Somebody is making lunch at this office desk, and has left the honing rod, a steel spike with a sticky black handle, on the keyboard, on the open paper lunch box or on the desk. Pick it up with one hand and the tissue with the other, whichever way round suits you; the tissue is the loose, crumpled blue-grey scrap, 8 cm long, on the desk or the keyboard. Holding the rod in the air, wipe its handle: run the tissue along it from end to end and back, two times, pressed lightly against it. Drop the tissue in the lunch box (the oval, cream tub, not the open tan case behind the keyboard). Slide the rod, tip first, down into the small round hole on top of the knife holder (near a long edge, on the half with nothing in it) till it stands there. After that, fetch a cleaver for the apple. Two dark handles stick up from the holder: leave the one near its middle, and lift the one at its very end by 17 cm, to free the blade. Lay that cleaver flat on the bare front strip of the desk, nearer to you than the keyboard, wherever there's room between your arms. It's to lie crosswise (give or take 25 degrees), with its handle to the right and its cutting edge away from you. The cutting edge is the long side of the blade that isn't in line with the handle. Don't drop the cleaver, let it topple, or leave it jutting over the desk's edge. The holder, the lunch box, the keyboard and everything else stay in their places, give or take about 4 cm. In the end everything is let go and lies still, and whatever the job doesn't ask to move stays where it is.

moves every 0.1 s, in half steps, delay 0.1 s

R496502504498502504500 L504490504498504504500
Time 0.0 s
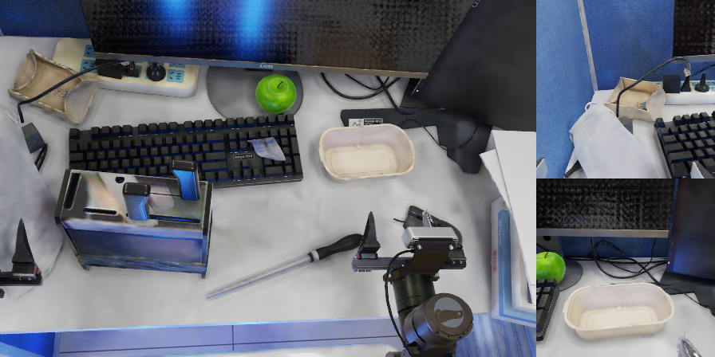C564 R570677321496510599600502503088 L418675311495505600599510504088

R494502508494506506500 L505478508496508506500
R489502515489514513500 L515450517495518514494
R487496523487520519500 L525428524495524520495
R493492518491518517500 L523440519497522518500
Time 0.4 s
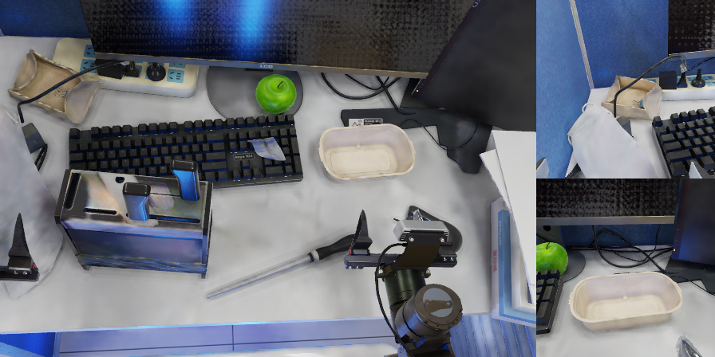C564 R567680322498518598600506501088 L419670313500510600599514499085

R493490518493520520494 L525444518495522518495
R487496521489520521494 L527444520489524519495
R487496521489518519500 L527442518491522517500
R489494521489520519500 L531446518491522517494
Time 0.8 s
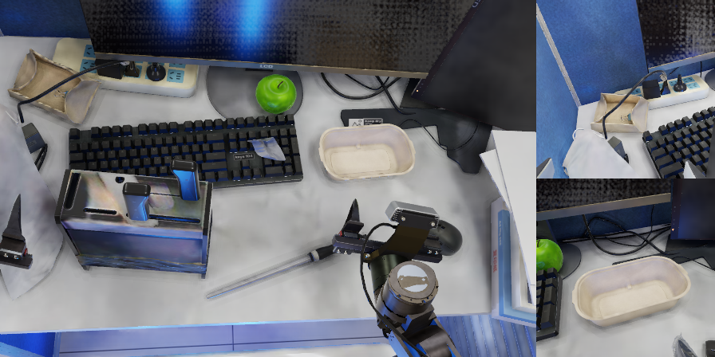C564 R564680326505528596598515490083 L423658317512515598596524485079

R485498521487520521500 L537446518487524517494
R487502519487520519500 L537446516489524517500
R487506519485520519495 L541448513489524517494
R485506519485520521495 L547448513487526517495
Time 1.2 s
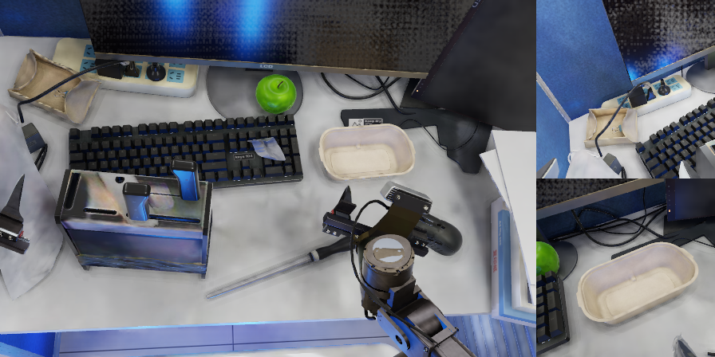C564 R560681330512539591594525477081 L429647322524524594589532469072

R485506517485518519500 L545448511489524515500
R487506517485518519500 L548452507489524515494
R487504519485520519500 L554454505487524515494
R487506517485520519500 L552454505487522515500
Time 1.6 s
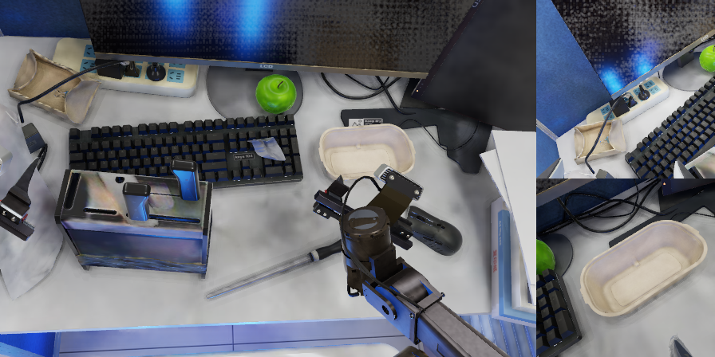C564 R557682333515549586588532466079 L438637324534532588581537455066

R485508515483518517494 L554458501487520515494
R485508515483518517494 L558462498485520515494
R483508515483518519500 L562462496485520515500
R483510515483518519500 L563468492485520515494
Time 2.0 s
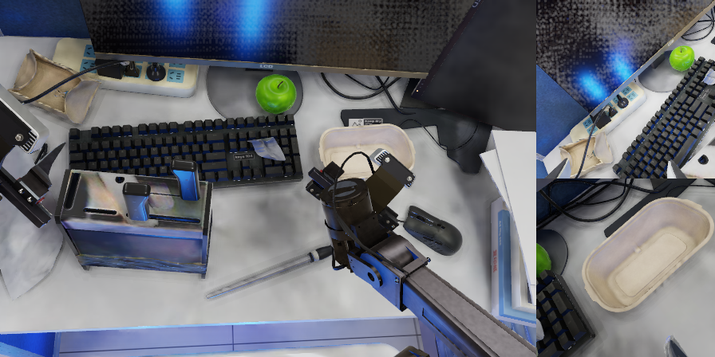C564 R553683338518561577579538452074 L451627325544544578569539439058

R483510515483518519500 L565474488485518513494
R483510515483516517500 L567476486485518513500
R490506507487510511500 L541486490491510509500
R492506507487512511494 L541492486490510507494
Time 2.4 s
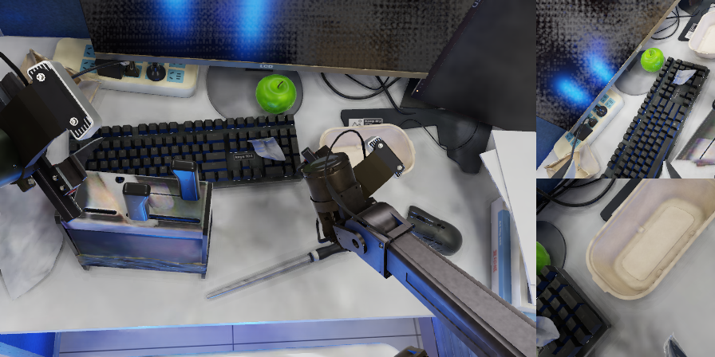C564 R548685341517570570571540442074 L463622324549553569558539428053

R487506511485514513494 L555490481487512509495
R483508515483516517500 L571488478485516509500
R492506507487512511500 L541498484490508507500
R492506507487512511500 L541504482492506507494
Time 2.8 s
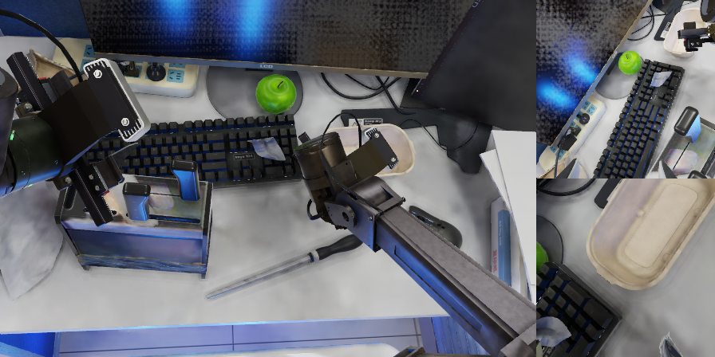C564 R545685343516576563563541434068 L473620321552560561550537422048

R487506511485514513500 L555504477490510507494
R483508515483516515500 L572506472487514509500
R492506505487512509500 L541508482490508507500
R492506505487512509494 L537514480490506505500
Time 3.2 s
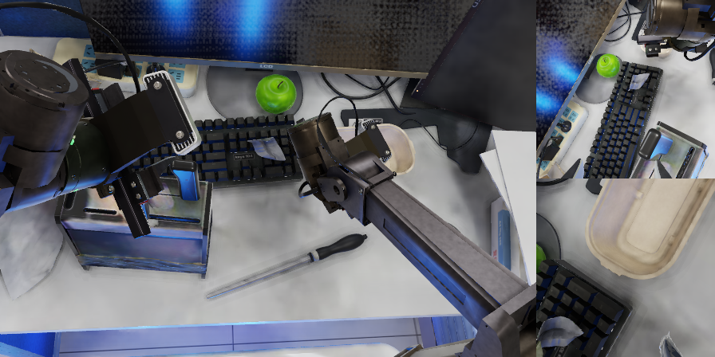C564 R542687346514583554553540425068 L485622317553567553541534416043

R487506509485514513494 L550518477490506507500
R483508515483516517500 L568526470488510507500
R492506505487510511500 L541520482492506505500
R492506505487510509500 L533524484492504505500
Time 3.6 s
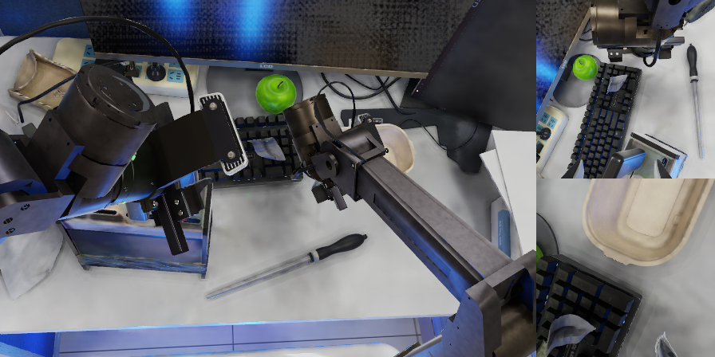C564 R539688349510588546544538419063 L495626313552572545535531411043

R487506509485512511500 L541530480490506505500
R483506513483516515500 L558544475485510509500
R492506504487512509500 L537530484490506505500
R492504504487510509495 L531534486492504504500
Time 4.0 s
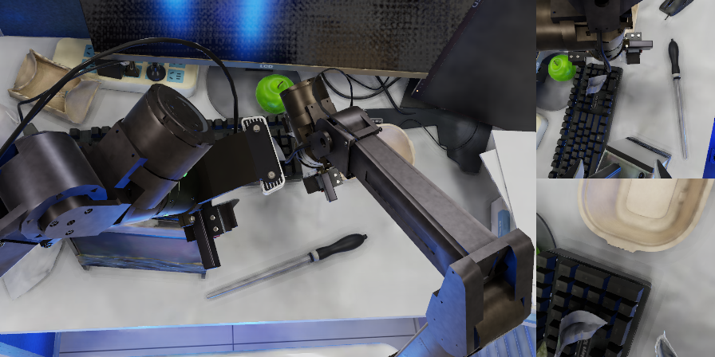C564 R536688352506592540536535414063 L503632311550577539530527409043

R490504507485512511495 L535542482490506503500
R487506511483514513500 L547556481488508507500
R494506502487510509500 L535538488490506503500
R494504500488508507500 L531540490490504503500
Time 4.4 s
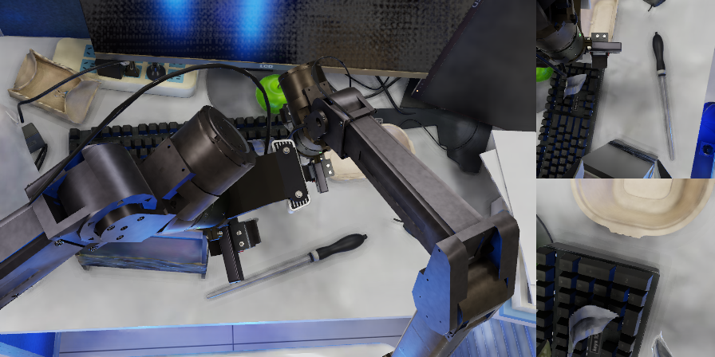C564 R533689354501595532527530408059 L510642308548582532526522406043

R490502505487510509500 L533550490490504503500
R487506509485512511500 L541566488488504507500
R494506502490508507500 L527544492490504503500
R494504500490508507500 L524542493490502503500
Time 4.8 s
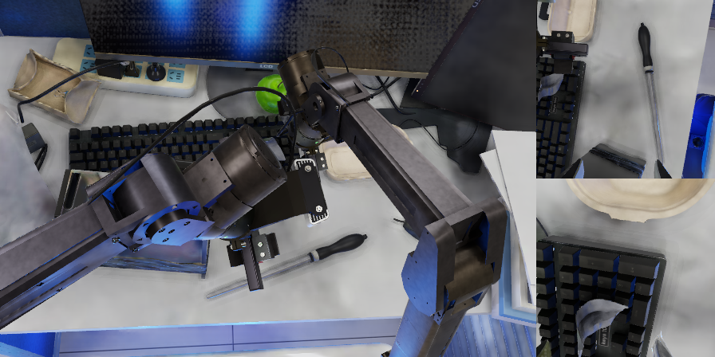C564 R531690356497597526520526405059 L515652307544586526523517404043

R492502504487510509500 L526552496490502503500
R490504505485510509500 L532572498488500507500
R496504500490508505500 L522546495490502503500
R496502498490506505494 L520542497492500504500
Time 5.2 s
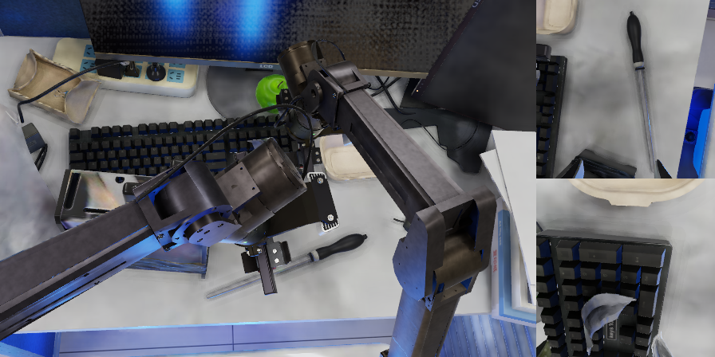C564 R529691358492598520514521403059 L519663307541589521523513403043

R496502502490508507494 L522552499490500505500
R494504504488510507500 L528572500487498509500
R496502498492506505500 L518548497490498505500
R496502498492506504500 L518544499492498504500
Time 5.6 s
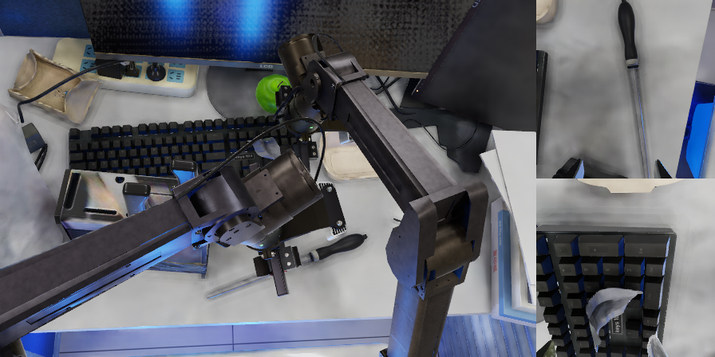C564 R527691360489598517509518402054 L523672308536592517523509403043

R496500500492506505500 L522552501492496505500
R494502502490508505500 L526572504487496509500
R498502498492506504500 L516546499492496505500
R498502496492504504500 L518538501494494504500
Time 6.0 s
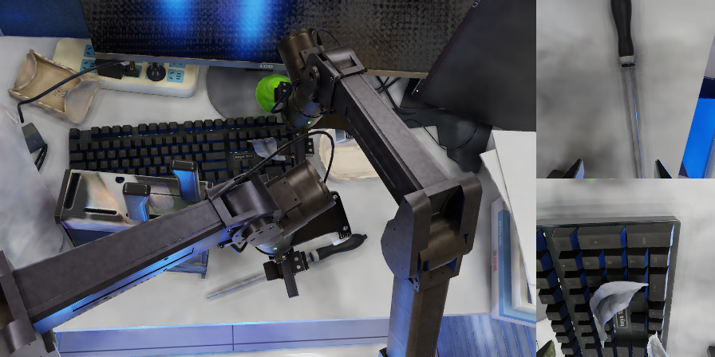C564 R526691361486598514505514401054 L526684308531594513525505403043

R498502498492504504500 L524548505492492505500
R496502500492506505500 L528570506489492511500
R498502496494504504500 L514548501493494510500
R500500496494504502500 L512534499494494508500
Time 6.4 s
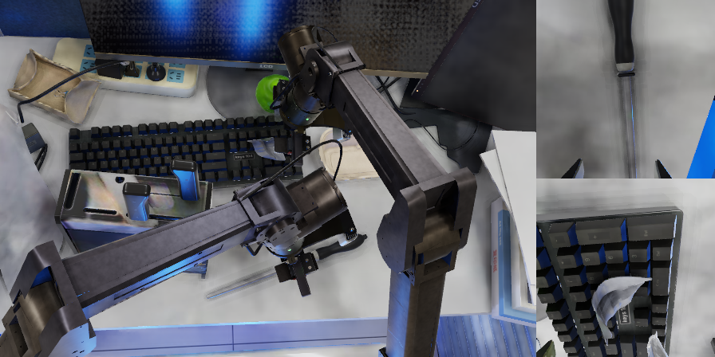C564 R524692362483598511502512401054 L530695310526596510530502404043

R500500496494504502500 L514528503496492506500
R502500496494504502500 L514538503496492508500
R502500494 L508534498495494510500
R502500496 L508522498496496506500
